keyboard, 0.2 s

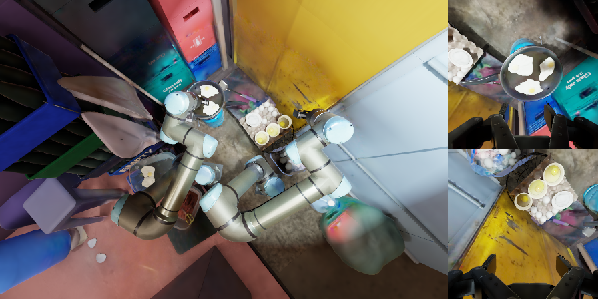R 317 779 255, 9 87 48, -99 1 15, 88. L -198 817 350, 4 90 43, -98 -6 20, 54. Camera 1439, -8 99 11, 100 8 0

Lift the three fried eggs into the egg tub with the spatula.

L> d23 f28 w23 k3 e6 j6 x16
